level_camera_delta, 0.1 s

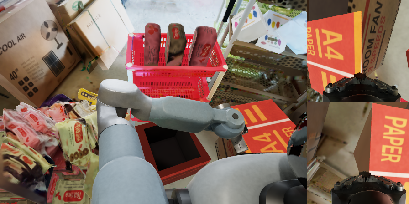R 764 726 459, -20 97 10, -91 -15 -38, 0. L 423 726 356, 54 80 26, -80 59 -13, 0. Camera 1227, 5 81 58, 100 -6 0

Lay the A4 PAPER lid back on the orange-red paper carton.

R497524500500498501500 L502523498500498500500
